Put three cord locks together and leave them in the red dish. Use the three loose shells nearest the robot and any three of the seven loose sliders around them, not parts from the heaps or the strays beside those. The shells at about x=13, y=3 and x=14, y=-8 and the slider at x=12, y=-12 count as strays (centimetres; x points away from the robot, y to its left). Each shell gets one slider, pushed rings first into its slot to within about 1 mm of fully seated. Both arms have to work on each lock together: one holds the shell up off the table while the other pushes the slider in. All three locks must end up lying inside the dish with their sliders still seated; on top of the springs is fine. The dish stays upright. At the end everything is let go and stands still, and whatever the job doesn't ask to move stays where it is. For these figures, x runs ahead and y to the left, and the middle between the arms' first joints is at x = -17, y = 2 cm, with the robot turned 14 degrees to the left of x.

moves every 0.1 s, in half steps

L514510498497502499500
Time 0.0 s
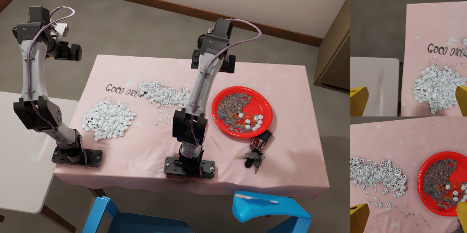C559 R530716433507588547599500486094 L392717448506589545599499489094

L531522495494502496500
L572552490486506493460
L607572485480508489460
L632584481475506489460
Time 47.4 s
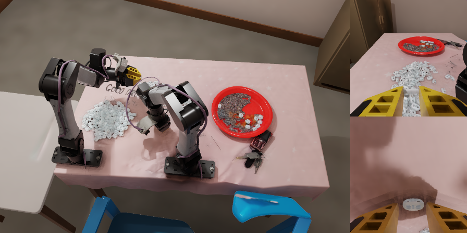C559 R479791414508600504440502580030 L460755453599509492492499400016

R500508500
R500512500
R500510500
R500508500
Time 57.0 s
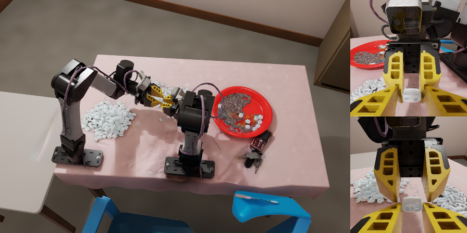C559 R482763427409509541541501591020 L482760426591509459459498409030

L502476499
L504472498
R501504502 L504470498
R501504502 L504474500505502498500
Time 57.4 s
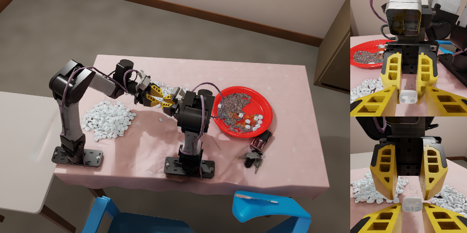C559 R482763428409509541541500591020 L482758426591510460460495409030

R500504500 L505478502507502497500
R503506501 L506480504506502495500
R503506501 L507478506510502493500
R500504500 L510478507510502493500
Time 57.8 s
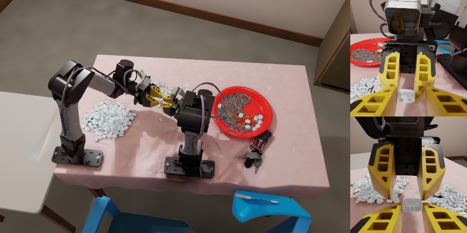C559 R482763428409509541541501591020 L481759425591511459460493409030

R500504500 L510478507512502492500
L508478508510502493500
L504482505508500494500
L502488504505500496500
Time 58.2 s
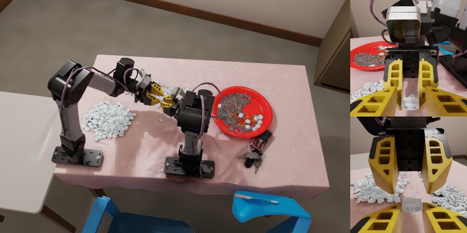C559 R482763427409509541541502591020 L482756426591510459459497409030

L501496502
hold
hold
hold
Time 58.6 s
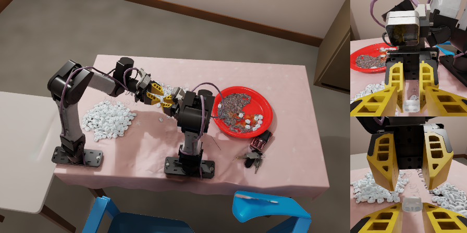C559 R482764428409509541542503591020 L483755426591510460459500409030

hold
hold
L499504498
L499504498498500501476
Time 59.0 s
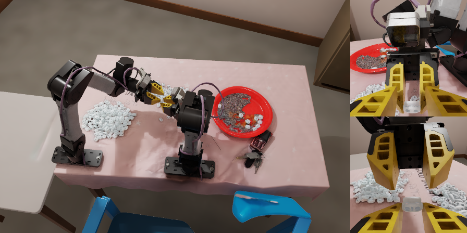C559 R482764428409509541542503591020 L483755426591509460459500409023

L499504498498500501476
L499506498498500501490
L499506498
L498506496
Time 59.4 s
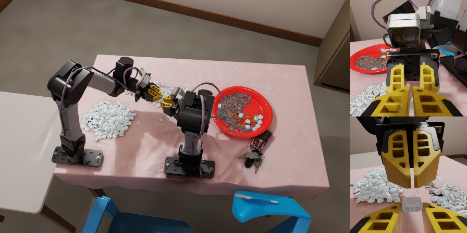C559 R482764428409509541542502591020 L483755426591509460460500409002

L498506496
L498512496
L499514498
L501520497
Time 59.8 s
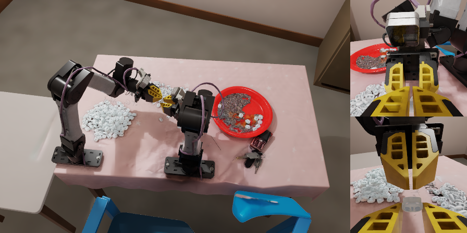C559 R482764428409509541542502591020 L483755426591509460460500409002

L502524499
L502526499
L502524499
L500522500
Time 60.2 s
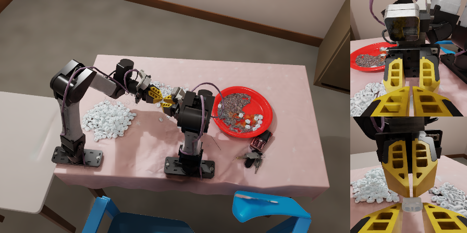C559 R482764428410510542542502591020 L483758426591509460459501409002

L499524498
L499528498
L499532498495500504500
L499534498494500505500
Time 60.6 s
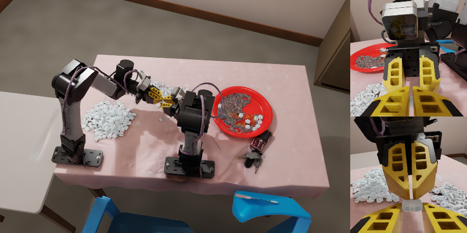C559 R482764428410510542543503590020 L483759426591508459459503409002

L499538498494498507500
L499536498494498507500
R499496498 L499538498492498508500
R497496499 L499538498491498509500
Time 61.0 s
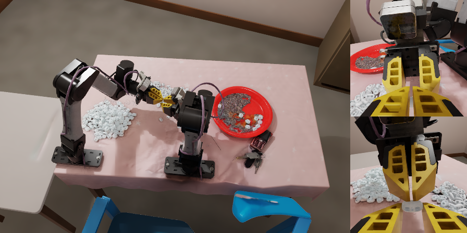C559 R482764428410510542543503590020 L483759426591507458458504409002

R497496499 L499536498491496509500
R499496498 L499536498490496511500
L499536498490496511500
L500536500488496512500
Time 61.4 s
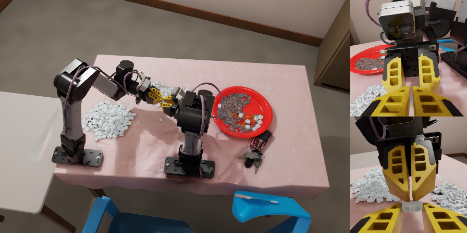C559 R482764428410510542543503590020 L483759426590507458457506410002

R499496498 L499534498488496512500
R499496498 L497518499490496511500
R498494501 L497504499490496511500
R498494501 L497490499489496509500
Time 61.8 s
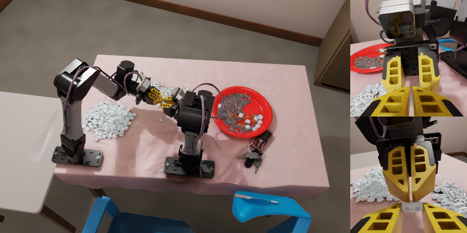C559 R482765428410510543543504590020 L483760426590507458457504410002

R498492501 L497474499491496509500
R501494502 L497468499492496508500
L498464501495498504500
L499470503
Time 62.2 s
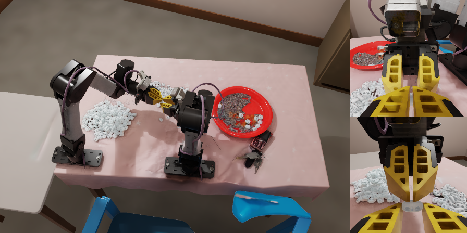C559 R482763427409509541541501591020 L482759425591510459459498409002

R502504504 L502472504
R502504504 L502472504
R502504504 L502472504
R502504504 L502472504
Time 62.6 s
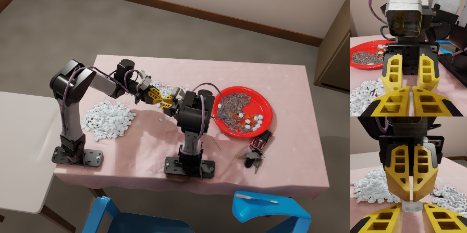C559 R482763427409509541541501591020 L483759426591510459459496409002

R502504504 L502472504
R502504504 L502474504505500496500
R501506502 L501476502506500495500
R502508499494502501500 L501478502506502495500
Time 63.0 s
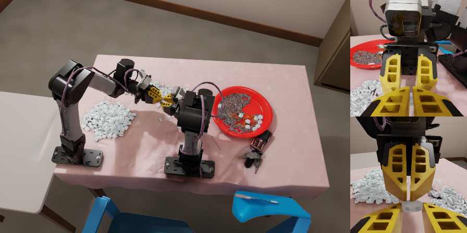C559 R482762428409508541541499591020 L482758426591511460460495409002

R501510497494502501500 L501480502506502495500
R500510496494502501500 L502482504506502495500
R498510496 L501486502506502495500
R498508496 L500492500505502496500
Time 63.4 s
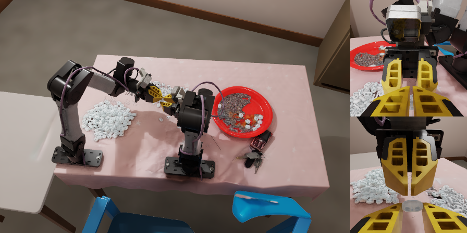C559 R482762428409508541541500591020 L483756426591510460460496409002

R500508496 L500496500
R500508496
R500506496
R498504496
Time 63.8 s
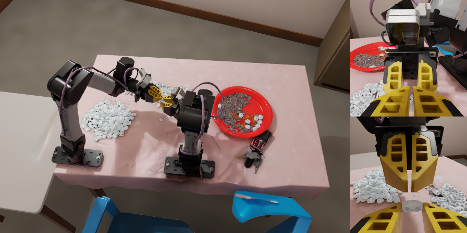C559 R482763428409509541542502591020 L483756426591510459459497409002

hold
hold
hold
hold
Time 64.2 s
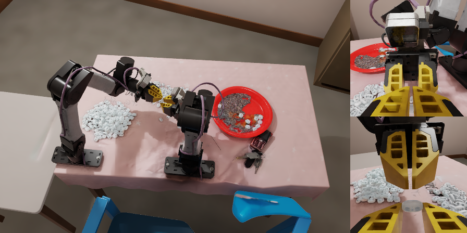C559 R482764428409509541542503591020 L483755426591510459459499409002

R516502506500508496500 L495504502495498504500
R533506510499516492500 L489506505492496508500
R580516523490532478500 L484514509469486529523
R619526537483548466500 L482520513448476550523
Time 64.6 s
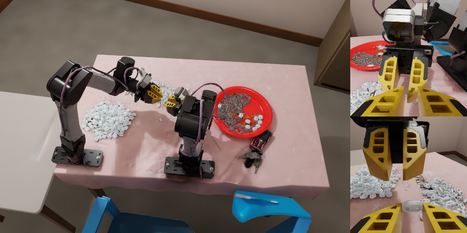C559 R490764430416514552552499585020 L482755426591512459460492409019

R647534540471552454500 L487530515428460574512
R651552525457548449500 L492544512414450593500
R647562515445538446500 L498562505406442608500
R648564513438530444500 L499574498404436615500
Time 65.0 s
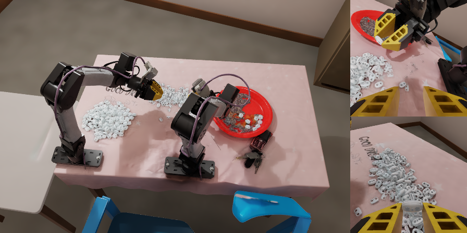C559 R516767439441543569573492568020 L483757429590533471489452413025

R650564512430518446500 L500582491410430621500
R654560510426510447500 L493584490416424627500
R650566508424498453500 L490590493427416631500
R642570498423490460500 L483604492436412636500
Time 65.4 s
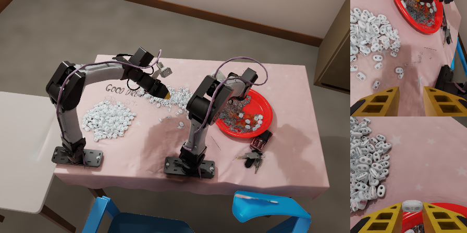C559 R539773447461572557576490564020 L489759429575562477535434434025

R600566484436488474500 L474622490449406641500
R565556473450488485500 L464624488464404645500
R523534463465492496500 L456628489484410636500
R505516472478494501500 L448630491497418626500
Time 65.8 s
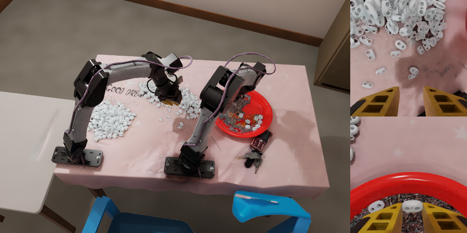C559 R554782447469589534571498570020 L496774428531594486589466471025

R498506481488498503500 L434618494502438598500
R499502487493500503500 L430600500503456571500
R499500492495500504500 L432568500501472548500
R499500492495500504500 L445546505504482533500
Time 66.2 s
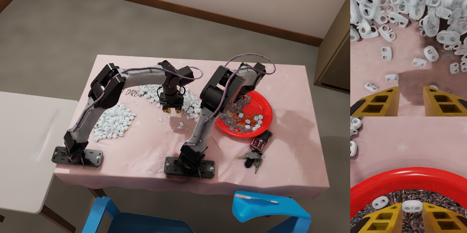C559 R554783446469590531571500570020 L494785426509599490599490488025

R500500496 L454538501501488526500
L455536498500492524500
L456536495498494525500
L456536495498494525500
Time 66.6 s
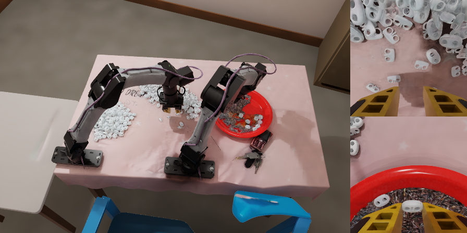C559 R554783445468590530571502570020 L493785427508599491599491490025

L456536495498494525500
L458536495497494523500
L460532494496496521500
L469522494497498517500
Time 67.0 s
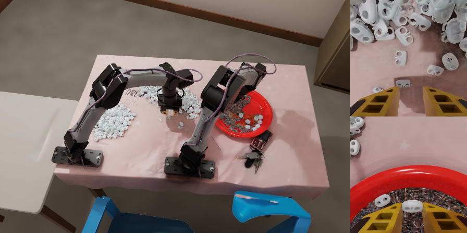C559 R554783445468590530571502570020 L490789427501600491600499491025

L481510497498498510500
L491502500
hold
hold
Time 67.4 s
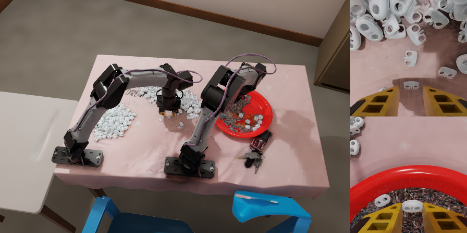C559 R554783445468590530571502570020 L488790426497599490600502492025

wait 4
L503496501
L503496501
L503496501
L503496501
R499502503 L503500501
R498506505 L503502501
R499514512 L504508500
R497524517 L504514500
R495526518 L504516500
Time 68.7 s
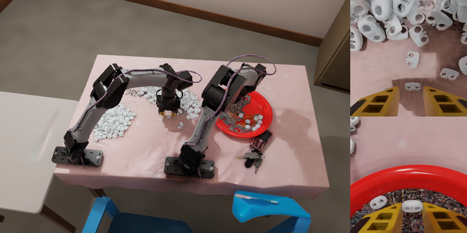C559 R554785446468590529571502570020 L487791426497599490600502492025

R495524518 L504516500
R493518514 L505512502
R490516511 L505510502
R488512508 L505510502
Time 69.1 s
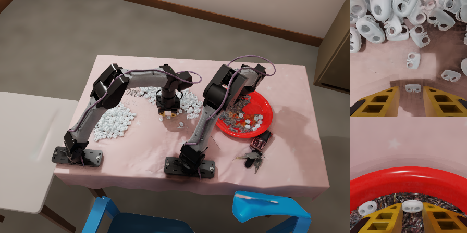C559 R555787448469590531571501570020 L487791426497599490600502492025

R486510504 L505510502
R485508500 L504510500
R486508498 L502508499
R486508498 L500506500
